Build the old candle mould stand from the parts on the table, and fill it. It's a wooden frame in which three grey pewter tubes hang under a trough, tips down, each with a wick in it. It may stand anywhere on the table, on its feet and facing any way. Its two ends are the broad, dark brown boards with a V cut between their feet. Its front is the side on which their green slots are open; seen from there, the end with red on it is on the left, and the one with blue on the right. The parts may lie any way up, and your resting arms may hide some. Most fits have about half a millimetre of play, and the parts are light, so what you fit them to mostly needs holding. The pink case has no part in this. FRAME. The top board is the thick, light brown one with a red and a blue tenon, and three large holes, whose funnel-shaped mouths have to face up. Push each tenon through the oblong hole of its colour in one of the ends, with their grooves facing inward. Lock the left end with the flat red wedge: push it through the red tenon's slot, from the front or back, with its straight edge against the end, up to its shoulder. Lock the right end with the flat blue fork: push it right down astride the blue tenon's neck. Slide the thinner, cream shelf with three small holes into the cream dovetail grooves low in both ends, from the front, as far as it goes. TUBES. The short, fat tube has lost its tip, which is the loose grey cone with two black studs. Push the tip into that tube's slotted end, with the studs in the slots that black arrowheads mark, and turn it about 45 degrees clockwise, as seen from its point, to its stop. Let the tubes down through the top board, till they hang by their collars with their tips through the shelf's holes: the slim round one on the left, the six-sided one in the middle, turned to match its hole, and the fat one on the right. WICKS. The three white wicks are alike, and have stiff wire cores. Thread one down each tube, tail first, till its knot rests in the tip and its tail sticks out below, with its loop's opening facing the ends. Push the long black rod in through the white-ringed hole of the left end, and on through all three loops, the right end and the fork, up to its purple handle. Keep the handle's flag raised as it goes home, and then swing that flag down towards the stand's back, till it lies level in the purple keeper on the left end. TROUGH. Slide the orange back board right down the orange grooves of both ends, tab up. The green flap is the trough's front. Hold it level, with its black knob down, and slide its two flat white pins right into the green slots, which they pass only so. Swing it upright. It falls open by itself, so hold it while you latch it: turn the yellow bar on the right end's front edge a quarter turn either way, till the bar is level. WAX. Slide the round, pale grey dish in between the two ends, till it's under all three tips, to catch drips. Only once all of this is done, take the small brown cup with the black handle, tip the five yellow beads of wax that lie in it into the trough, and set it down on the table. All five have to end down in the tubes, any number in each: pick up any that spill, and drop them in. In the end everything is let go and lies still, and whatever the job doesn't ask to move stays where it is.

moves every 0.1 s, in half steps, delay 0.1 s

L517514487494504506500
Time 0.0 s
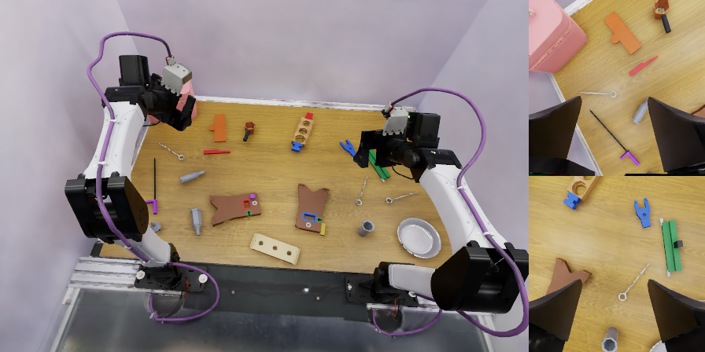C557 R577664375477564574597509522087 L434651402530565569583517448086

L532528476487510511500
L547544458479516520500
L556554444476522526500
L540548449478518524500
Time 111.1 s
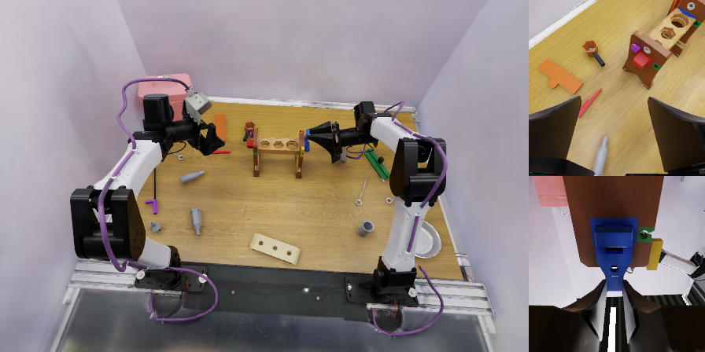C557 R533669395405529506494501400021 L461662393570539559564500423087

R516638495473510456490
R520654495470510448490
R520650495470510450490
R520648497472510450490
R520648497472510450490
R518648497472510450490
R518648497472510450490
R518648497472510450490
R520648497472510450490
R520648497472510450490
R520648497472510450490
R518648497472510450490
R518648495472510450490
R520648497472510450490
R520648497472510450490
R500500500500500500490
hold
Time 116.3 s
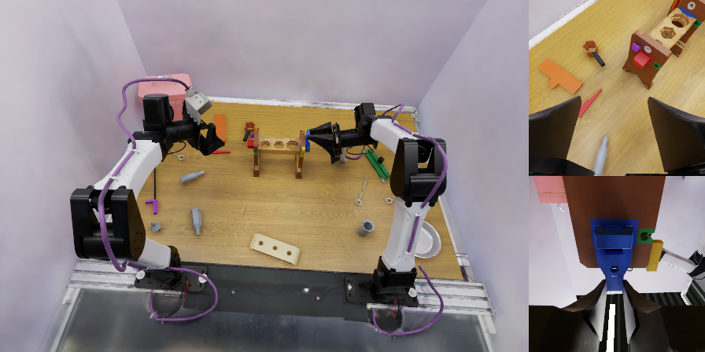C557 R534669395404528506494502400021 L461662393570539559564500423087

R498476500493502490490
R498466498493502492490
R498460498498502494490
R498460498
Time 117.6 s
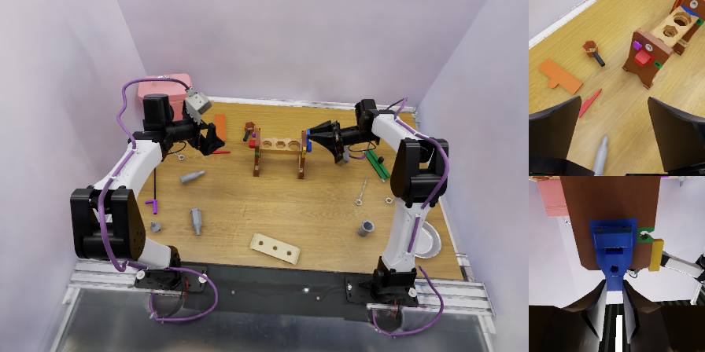C557 R534668395407536506492496400022 L461662393570539559564500423087

R498476500505498508490
R498482498505498508490
R498488498503498508490
R498494498502498506490
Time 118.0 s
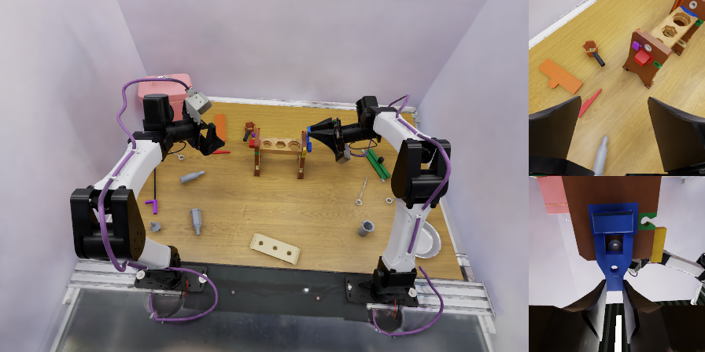C557 R534665395407536507492498400022 L461662393570539559564500423087

hold
R498508500
R500510500
R500510500
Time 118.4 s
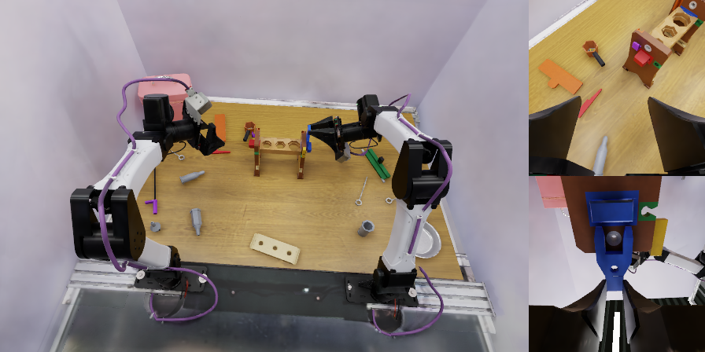C557 R534663395406534507492499400022 L461662393570539559564500423087

R500512500
R500512500
R500514500
R500512500
R500512500
R500512500
R500512500
R502518500498500502490
R506522500498502504490
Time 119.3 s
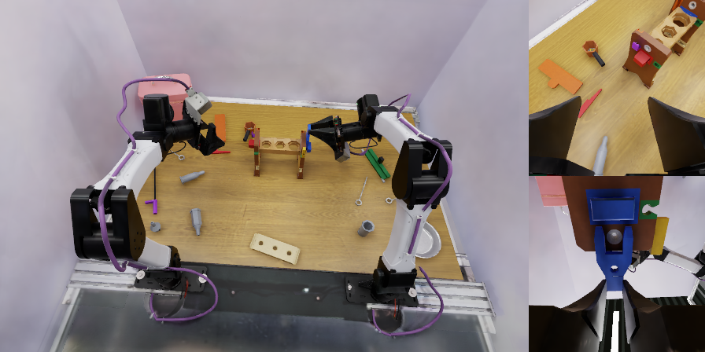C557 R534663395406533507492500400022 L461662393570539559564500423087

R506524500
R506516504
R504508506
R504508506
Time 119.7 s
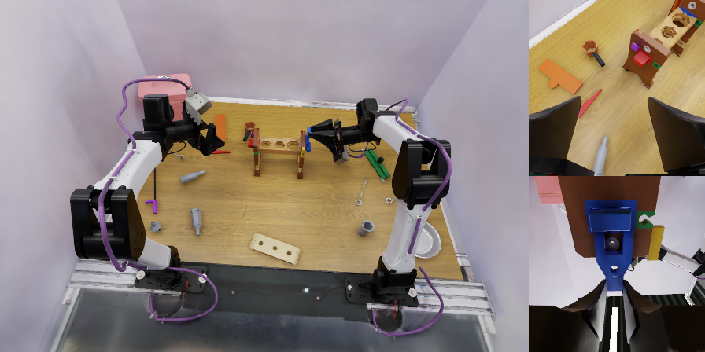C557 R534665394405530507493500400022 L461662393570539559564500423087

R504508504
R504508504
R504508504
R502506504
R502506502
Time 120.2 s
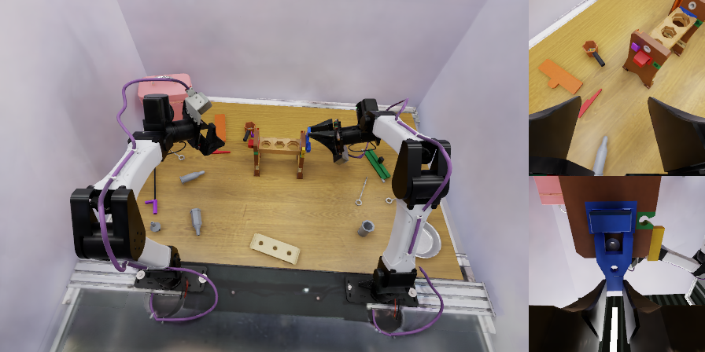C557 R534665394405530507493500400022 L461662393570539559564500423087

R502506502
R502504502
R502504502
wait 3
R500502502500500500490
hold
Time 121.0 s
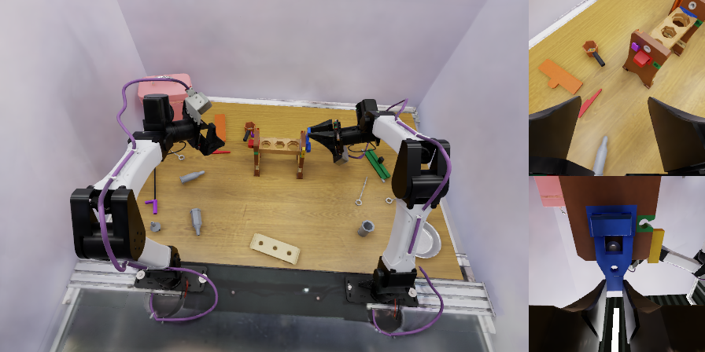C557 R534666394405531507492499400022 L461662393570539559564500423087

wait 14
R502494500502500502490
R500498500
R500502500
R500504500
R502508500
R502508500
R500506500
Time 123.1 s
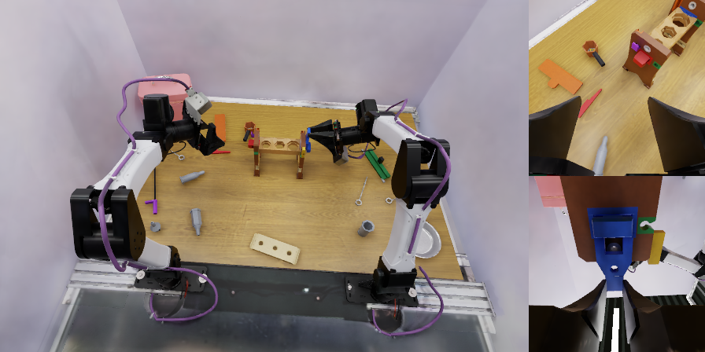C557 R534666395405531507492499400022 L461662393570539559564500423087

R500506498
R500504498
R500504498
R502506498
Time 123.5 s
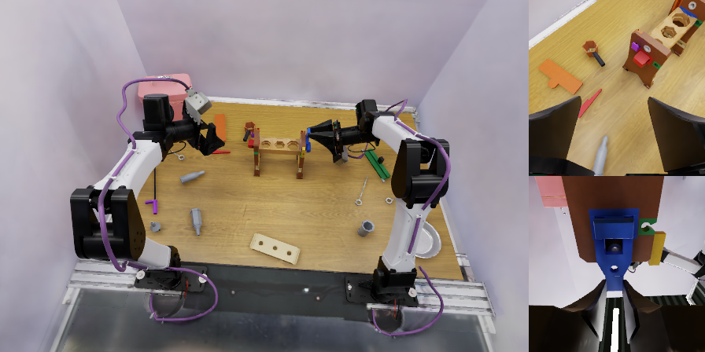C557 R534667395405531507492500400022 L461662393570539559564500423087

R502504498
R500504498
hold
hold
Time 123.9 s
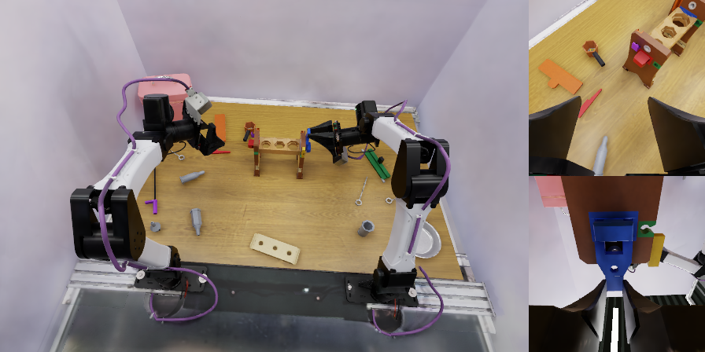C557 R534667395405530507492500400022 L461662393570539559564500423087

hold
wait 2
R500512500498502498490
R502528500496502496490
R502540500496504494490
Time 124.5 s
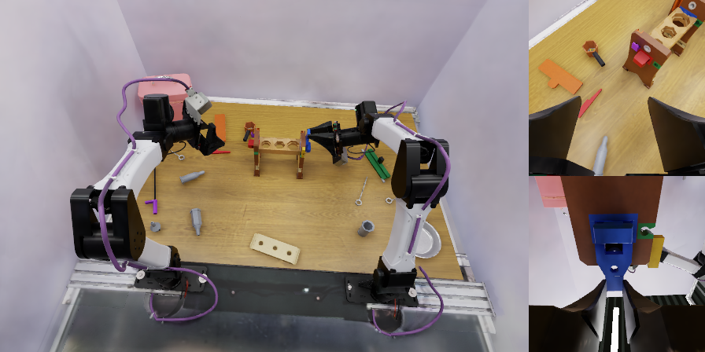C557 R534668395405530507492499400022 L461662393570539559564500423087

R502550502493504490490
R502554502493504488490
R500560502491504485490
R502580502488506479490
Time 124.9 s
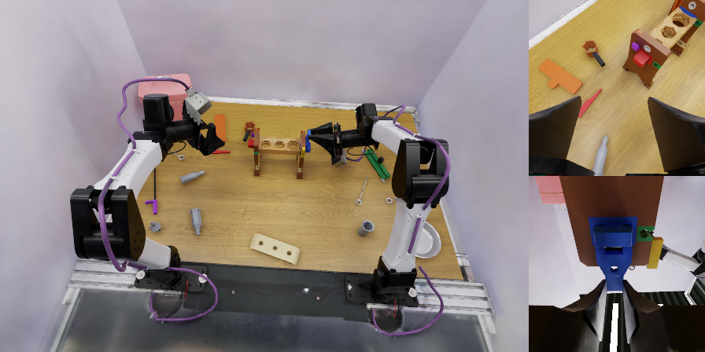C557 R534668394404527508492500400022 L461662393570539559564500423087

R504600502484506471490
R504610500480508467490
R506620500477508464490
R506620500477508464490
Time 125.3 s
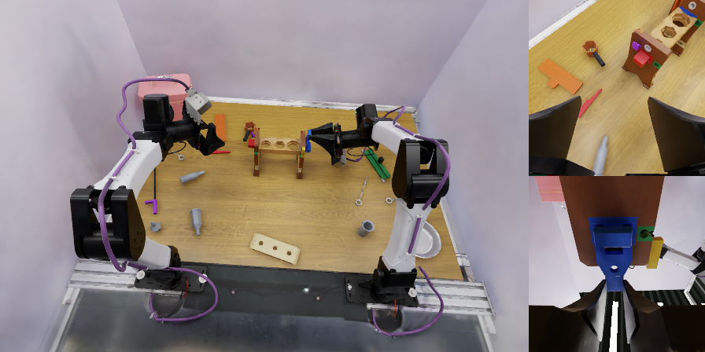C557 R534668394404525508492500400022 L461662393570539559564500423087

R506618500477508464490
R504590502486506473490
R500560502493504480490
R498542502495502486490
R496526500497500492490
R496528502497500490490
R498530502497502490490
R498530502497502490490
R498530502497502490490
R498530502497502490490
R496530502497502490490
R498530502497502490490
R500530504497502490490
R500528502497502490490
R498538502493502484490
R498548502488502479490
R500570502486502475490
R502592502484504469490
